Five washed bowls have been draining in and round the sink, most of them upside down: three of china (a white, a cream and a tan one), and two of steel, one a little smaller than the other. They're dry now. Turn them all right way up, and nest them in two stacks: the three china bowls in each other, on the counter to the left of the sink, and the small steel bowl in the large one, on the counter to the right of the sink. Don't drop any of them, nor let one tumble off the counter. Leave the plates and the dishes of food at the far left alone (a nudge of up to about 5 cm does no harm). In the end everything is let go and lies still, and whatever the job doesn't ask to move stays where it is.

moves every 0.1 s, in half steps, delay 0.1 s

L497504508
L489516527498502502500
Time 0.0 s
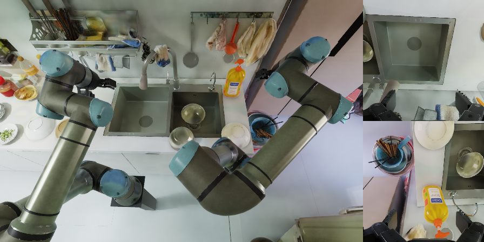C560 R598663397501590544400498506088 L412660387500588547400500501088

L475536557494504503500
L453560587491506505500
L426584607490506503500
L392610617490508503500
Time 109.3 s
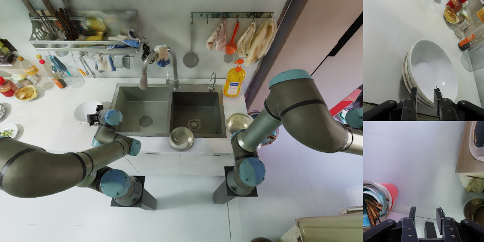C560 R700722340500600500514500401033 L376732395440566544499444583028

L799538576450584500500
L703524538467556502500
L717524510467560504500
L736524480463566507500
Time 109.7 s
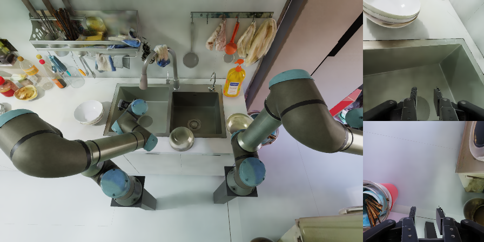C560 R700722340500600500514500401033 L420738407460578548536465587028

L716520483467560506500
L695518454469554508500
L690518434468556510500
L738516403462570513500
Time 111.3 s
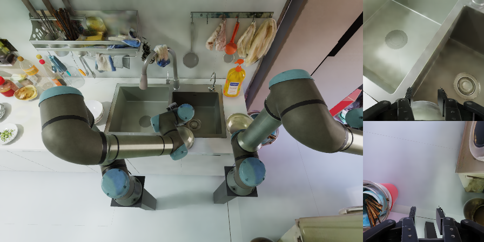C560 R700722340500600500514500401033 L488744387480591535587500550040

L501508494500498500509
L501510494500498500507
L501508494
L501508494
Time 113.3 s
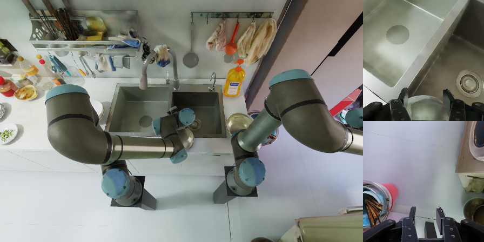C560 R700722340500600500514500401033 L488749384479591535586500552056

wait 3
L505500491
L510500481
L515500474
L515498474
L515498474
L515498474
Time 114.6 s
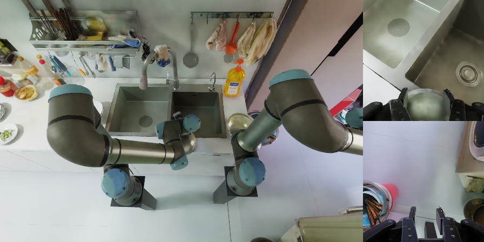C560 R700722340500600500514500401033 L493749375479591535586500552056

L515498474
L517498474
L515498478
L512498481
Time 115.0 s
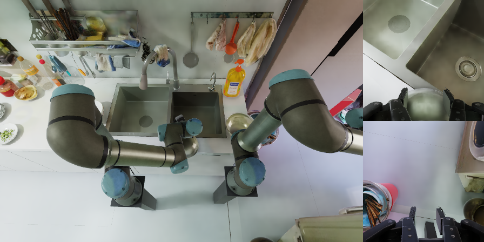C560 R700722340500600500514500401033 L496749371479591535586500552056

L507488493
L502476500
L499468504504500502505
L498466502507500505505
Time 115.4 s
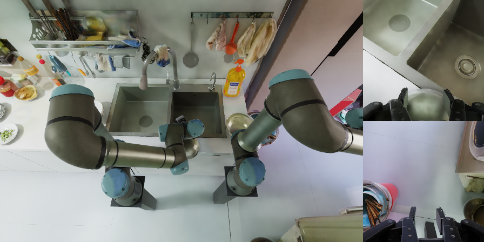C560 R700722340500600500514500401033 L497746369478591535586501552056

L502468496518502514505
L503470492526504519500
L505474489533506526500
L504476486533506528500
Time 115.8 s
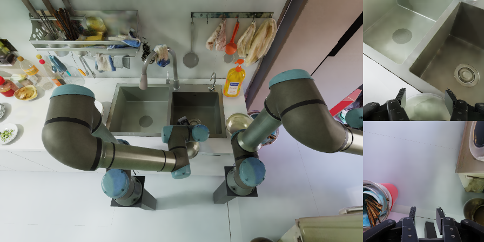C560 R700722340500600500514500401033 L497742368471584545586503551061

L506476485534506531500
L506476485535506529500
L508478485535506529500
L508478485533508528500
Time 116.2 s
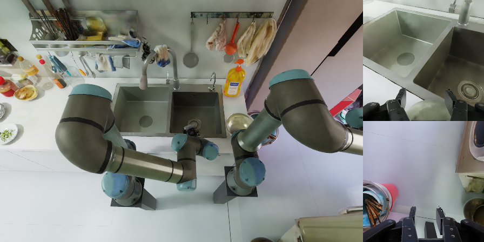C560 R700722340500600500514500401033 L497738366459566563587508549061

L506480487529506524505
L505484489524506519505
L505490495513502510500
L504496497505502505500
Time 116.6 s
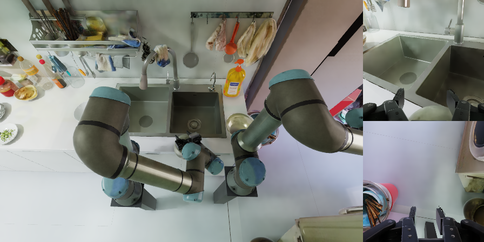C560 R700722340500600500514500401033 L498735363453547575587513547066

hold
hold
hold
hold
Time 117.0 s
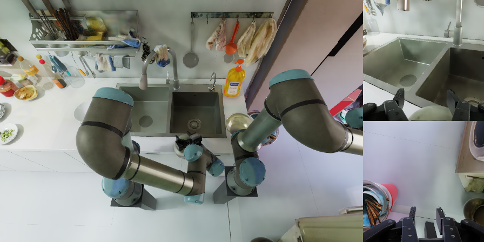C560 R700722340500600500514500401033 L498734363453547575587513547066

L507496491499506508500
L528484467494520530500
L557470433489536557500
L577456405488548577500
L578450393491552584500
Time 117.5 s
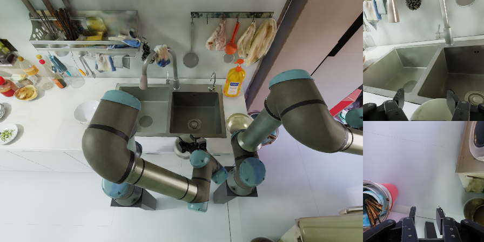C560 R700722340500600500514500401033 L504731356454539580588534534066

L567452400494546576500
L547464429497530554500
L523482465499514526500
L505496491499502506500
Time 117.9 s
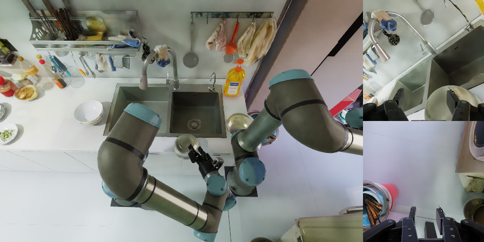C560 R700722340500600500514500401033 L515723340462524590570570511066

hold
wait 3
L501510496501504506500
L500538484505512521500
L494574469513522542500
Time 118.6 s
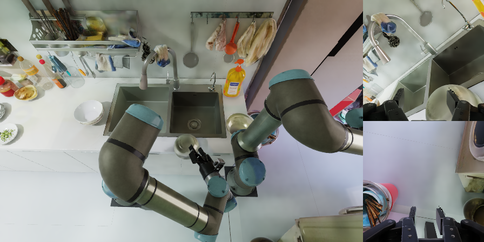C560 R700722340500600500514500401033 L515725339463522590568573510066

L487604458520532561500
L475614459527536574500
L466610465530538578500
L458594479535536577500
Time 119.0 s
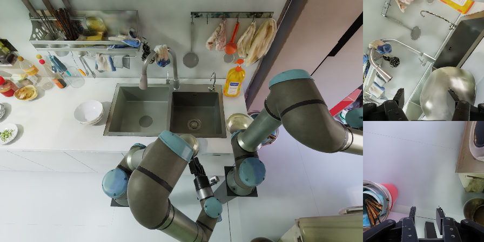C560 R700722340500600500514500401033 L511744332479495598534593512066

L461572489534532569500
L468548498529526556500
L480526499520516535500
L490510501510508515500
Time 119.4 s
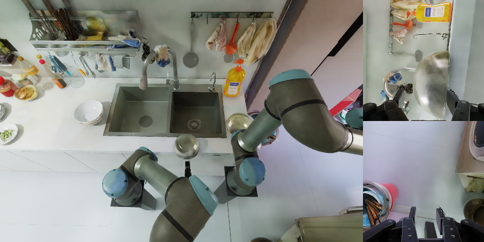C560 R700722340500600500514500401033 L506754331500475597505597525066

hold
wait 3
L501498510
L501500522
L500500530
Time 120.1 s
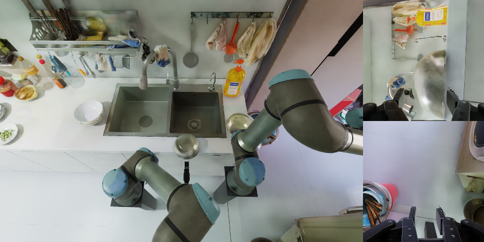C560 R700722340500600500514500401033 L505755331503472596501596528066

L500500532
L500498530
L500500532
L499494526500500500489
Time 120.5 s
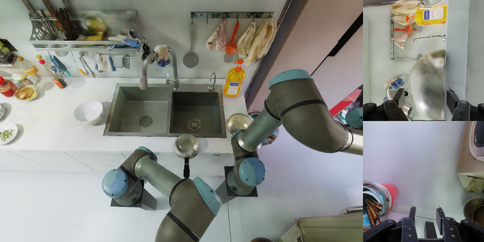C560 R700722340500600500514500401033 L505755337503472596501596528066

L499486520500500502489
L501476510500500500477
L501472504500500500487
L500470502500500498480
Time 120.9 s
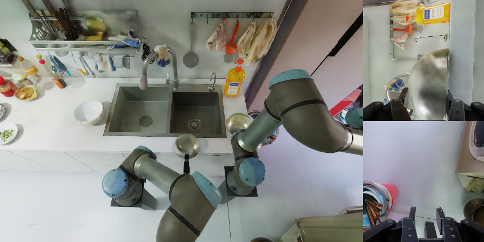C560 R700722340500600500514500401033 L505752340504472596501596528048

L499468506498500500492
L501470508498500500486
L500470512496498499494
L500472512496498499487
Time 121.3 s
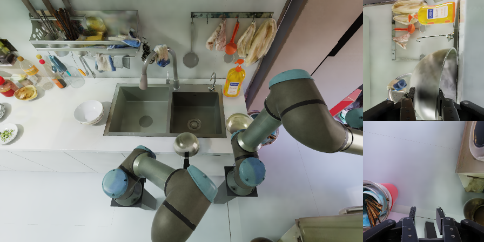C560 R700722340500600500514500401033 L505746341504473596501596527027

L500472514496500499492
L500474516496500501481
L502474516496500499486
L502474518494500499480
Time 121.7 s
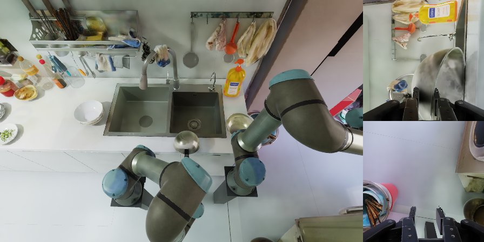C560 R700722340500600500514500401033 L505742343503475597500597525021

L502474516496500499481
L500476518496500499481
L502476518496498499481
L501478520494500499483
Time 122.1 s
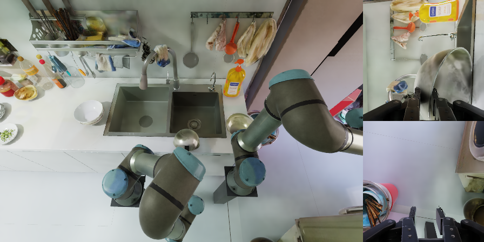C560 R700722340500600500514500401033 L505737347503477597500597523017

L501478520494500499483
L499478522496500499484
L501478522
L501478524496500499490
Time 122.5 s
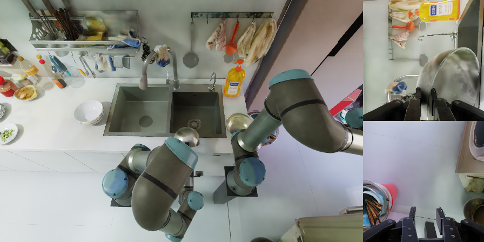C560 R700722340500600500514500401033 L506733351503480598500598520014

L501480524
L501482524494500499490
L501482524
L501484526494500499490
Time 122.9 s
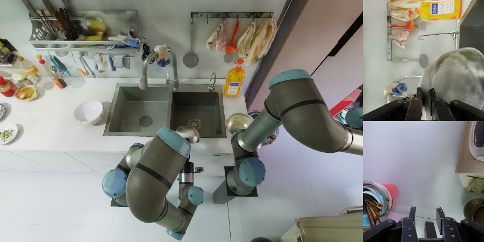C560 R700722340500600500514500401033 L506730355503482598500598518011

L500484528
L501486526
L501488524496500499490
L502492518
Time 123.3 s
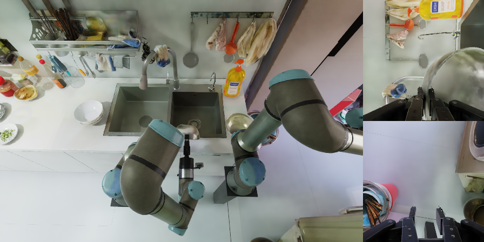C560 R700722340500600500514500401033 L506727359503484599500599516009

L502492516
L500492514
L503486510494498497492
L503480506490498497493
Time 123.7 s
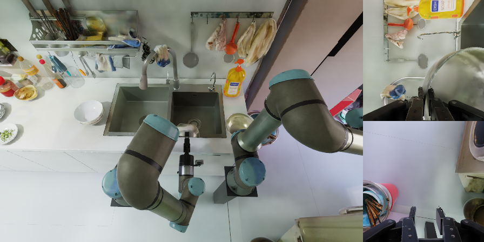C560 R700722340500600500514500401033 L506726362503486599500599514008

L507478507477496493493
L507480511469496492493
L510484513459494489493
L510486513459494489493
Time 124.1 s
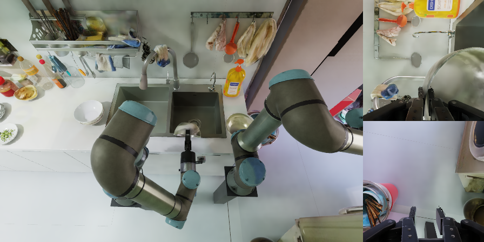C560 R700722340500600500514500401033 L507722363501503600505600497008

L509490511465494489493
L505492509473494492493
L503496504484496496493
L502496502492498497493
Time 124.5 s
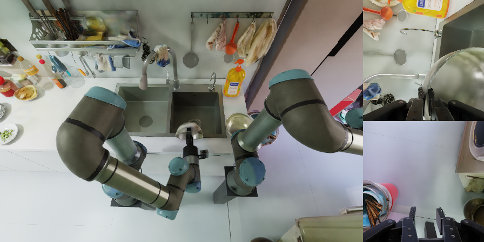C560 R700722340500600500514500401033 L509721365498522598510597479008

hold
hold
hold
hold
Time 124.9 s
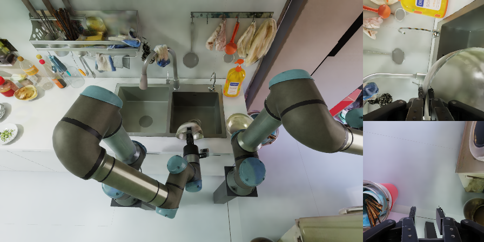C560 R700722340500600500514500401033 L509721365498522597511597478008

L498502504497494494493
L497506508489478476493
L498510514476456453493
L508514515463436427493
L526516517455420408493
L554510519453412395493
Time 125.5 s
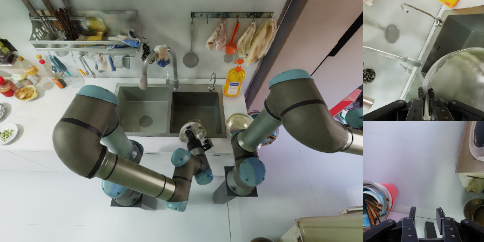C560 R700722340500600500514500401033 L509723367481541589547583472008

L585494527451410391493
L608470540455414391493
L620446552459424396493
L613430559467436409493
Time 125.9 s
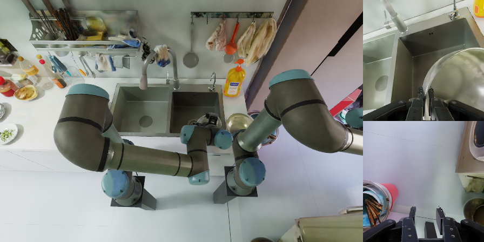C560 R700722340500600500514500401033 L527719374484582555598518502008

L594430556475454428493
L559448540485470456493
L528474520493488479493
L507494505499496494493
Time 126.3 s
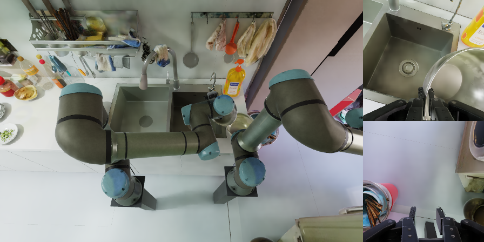C560 R700722340500600500514500401033 L539709381502590544596487523008

hold
hold
hold
hold
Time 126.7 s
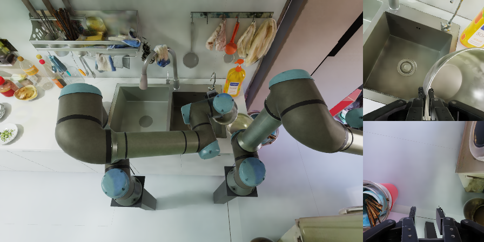C560 R700722340500600500514500401033 L540709382503590544596486524008

L521512495495498495493
L571540483482490480493
L631574468466482463493
L666592461456478452493
L660586462457482456493
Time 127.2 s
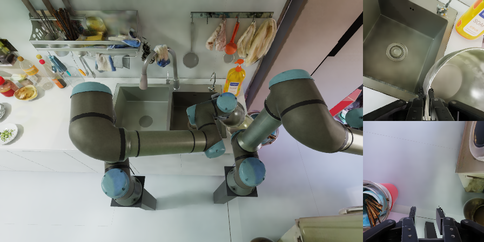C560 R700722340500600500514500401033 L554717378513594532591476533008

L614560472468488468493
L556528487484494484493
L514508498495498495493
hold
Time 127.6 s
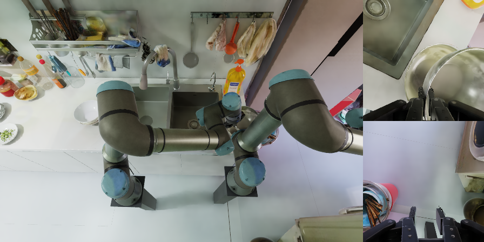C560 R700722340500600500514500401033 L573727373529594517583467544008

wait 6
L500510500
L498520500500500502493
L498530500
L498532500499500504493
L498532500
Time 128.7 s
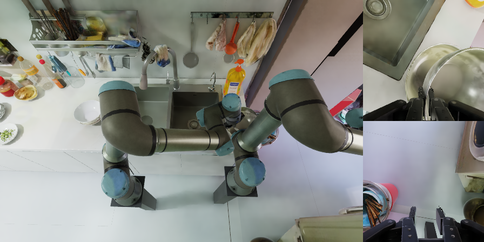C560 R700722340500600500514500401033 L573731373528595517584468544008

L498530500
L500530498500498502493
L500532498
L500532498
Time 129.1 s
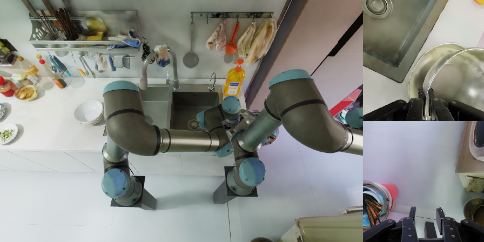C560 R700722340500600500514500401033 L572736373526595516584469545008

L500528498
L498530498
L498528498
L500526498
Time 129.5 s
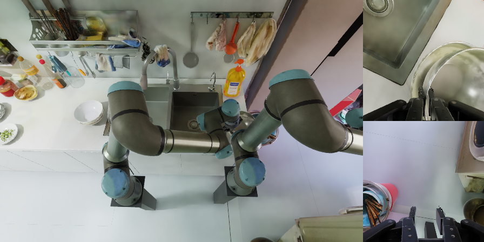C560 R700722340500600500514500401033 L573741373526595517584469545008

L500522498
L500512498
L498506498
L502500500500500502515
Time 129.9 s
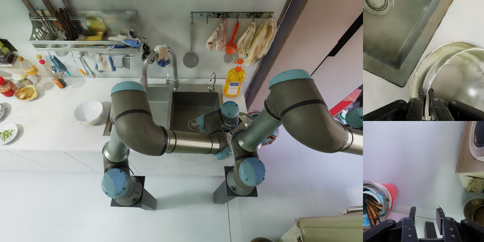C560 R700722340500600500514500401033 L573744373526595517584469545008

L508500503500500502515
L504490501500500500516
L496484498500502500506
L491476495
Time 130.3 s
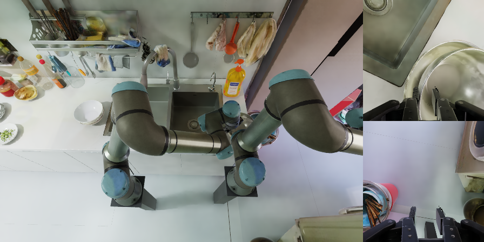C560 R700722340500600500514500401033 L573743374526595517584470545023

L493470495
L495468495
L495468495
L497470496500500500506
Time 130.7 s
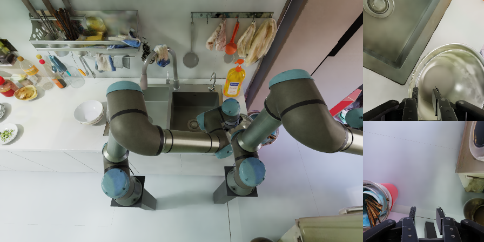C560 R700722340500600500514500401033 L572738373525595516584470545024

L499468494500500500506
L499468494500500498508
L499468496
L498470498500500498506
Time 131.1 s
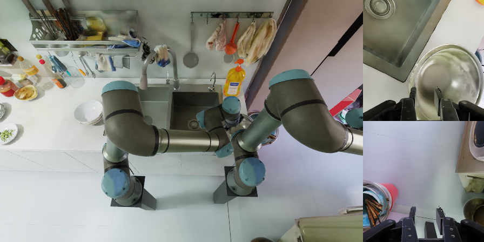C560 R700722340500600500514500401033 L571734372526595516584470545031

L496470498
L498468498500500500507
L499468496
L499468496500500500507
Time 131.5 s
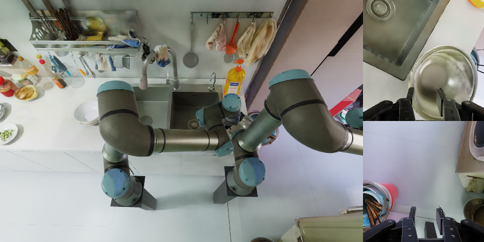C560 R700722340500600500514500401033 L571729372526595516584470545038

L499468496
L498472498500500500505
L498478498
L500486498
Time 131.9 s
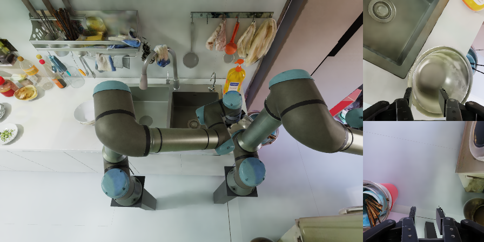C560 R700722340500600500514500401033 L570725372525595516584470545044

L500492498
L502496498
hold
hold
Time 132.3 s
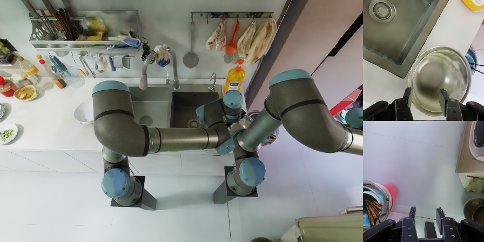C560 R700722340500600500514500401033 L570724372525595516584470545045

hold
hold
hold
hold
